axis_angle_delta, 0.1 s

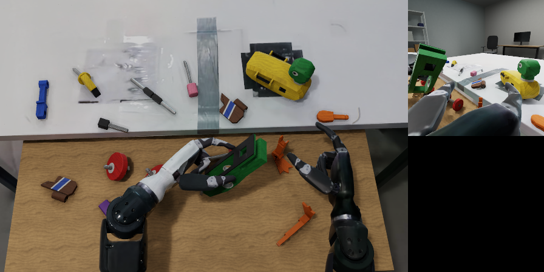R 494 -203 93, 60 80 3, 80 -60 -1, 80, tips 1 84 174, 2 180 184, -13 98 116, -31 103 119, -51 105 116. L 441 -56 96, 0 -99 15, 100 0 0, 54, tips 36 82 177, 37 151 185, 37 94 119, 53 96 115, 70 102 111. Camera 126 -17 905, 42 2 -91, 4 -100 0

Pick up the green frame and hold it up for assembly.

right position: -2.1 2.4 0.9; rotation: 0.78 0.12 0.62 9.0; gripper: 6.9; thumb: 0.0 0.2 0.0; index: 0.0 -0.4 0.1
left position: 0.8 0.4 1.4; rotation: -0.97 0.23 0.01 9.1; gripper: 0.9
